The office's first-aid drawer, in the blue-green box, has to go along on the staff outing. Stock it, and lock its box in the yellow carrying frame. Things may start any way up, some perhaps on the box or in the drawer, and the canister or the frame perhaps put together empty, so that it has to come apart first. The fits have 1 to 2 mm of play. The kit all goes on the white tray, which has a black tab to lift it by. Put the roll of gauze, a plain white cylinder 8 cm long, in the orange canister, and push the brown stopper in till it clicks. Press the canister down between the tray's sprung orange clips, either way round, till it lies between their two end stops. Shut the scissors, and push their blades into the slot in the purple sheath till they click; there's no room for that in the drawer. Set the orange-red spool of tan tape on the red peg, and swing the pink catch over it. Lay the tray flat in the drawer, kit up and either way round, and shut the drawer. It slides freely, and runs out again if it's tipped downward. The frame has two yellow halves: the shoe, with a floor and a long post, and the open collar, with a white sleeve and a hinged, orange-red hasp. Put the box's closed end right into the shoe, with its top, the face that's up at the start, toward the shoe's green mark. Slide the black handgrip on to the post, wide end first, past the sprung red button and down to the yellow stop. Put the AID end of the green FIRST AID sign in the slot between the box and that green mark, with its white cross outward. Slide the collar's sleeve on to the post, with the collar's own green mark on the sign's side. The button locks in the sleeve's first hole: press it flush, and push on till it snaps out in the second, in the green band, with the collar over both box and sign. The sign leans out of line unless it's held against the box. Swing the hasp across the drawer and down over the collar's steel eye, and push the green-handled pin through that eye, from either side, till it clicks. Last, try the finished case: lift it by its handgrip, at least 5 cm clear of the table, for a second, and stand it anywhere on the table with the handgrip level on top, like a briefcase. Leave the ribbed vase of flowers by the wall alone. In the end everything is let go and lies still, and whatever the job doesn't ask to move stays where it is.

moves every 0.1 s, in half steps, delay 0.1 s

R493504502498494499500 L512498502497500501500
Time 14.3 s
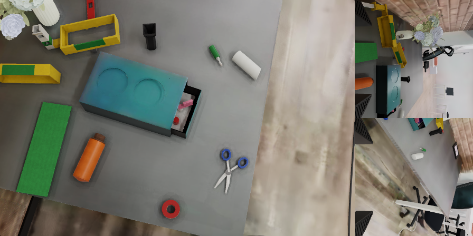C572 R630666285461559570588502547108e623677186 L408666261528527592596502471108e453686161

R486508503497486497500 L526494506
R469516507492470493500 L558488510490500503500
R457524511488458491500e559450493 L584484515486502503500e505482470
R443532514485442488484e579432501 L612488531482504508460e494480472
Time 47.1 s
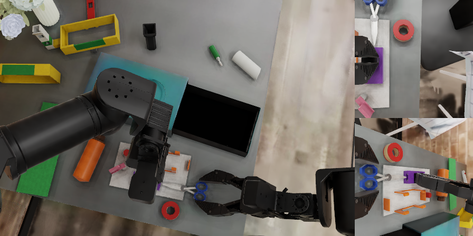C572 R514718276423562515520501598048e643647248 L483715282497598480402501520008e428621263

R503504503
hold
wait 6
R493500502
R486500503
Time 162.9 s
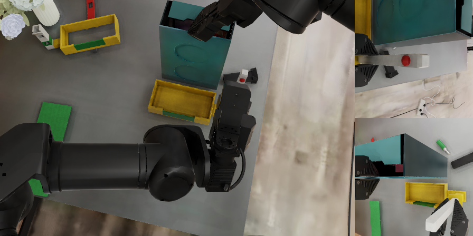C572 R509656348453588510477499403003e586592282 L533688328518567572597500476014e435630266

R496488500
R496488500 L499500504
R497488503
R497488503
R497490503
R497490503
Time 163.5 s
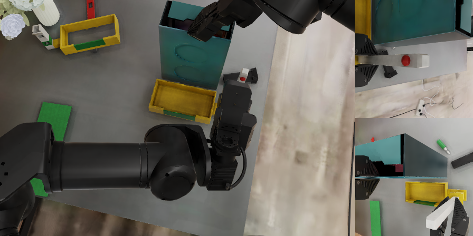C572 R509655348453588510477499403003e586592282 L533688328517567572597500477014e435630266

R497490503
R497490501
R497490501 L500510500
R497492501 L500518500
R497494501 L499526497
R497494501 L499528497
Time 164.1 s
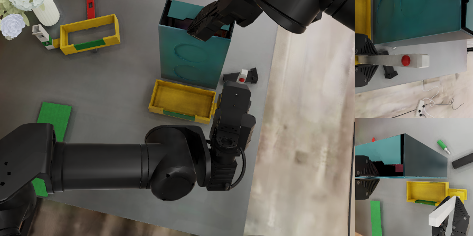C572 R508655348453588510477499403003e586592282 L533690328517567572597500477014e436631266

R497494501 L499526497
R497494501 L501524498
R499494502 L501512498497500501519
L501504498497500501519
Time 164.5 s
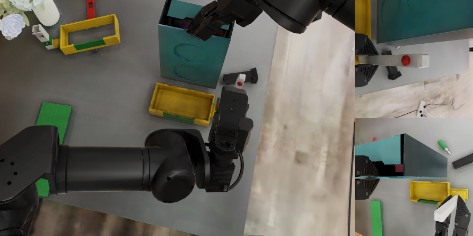C572 R508655348453587511477499403003e586592282 L533695328517567572597500477015e436634266

L500500500500500500516
L500500500500500500506
hold
hold
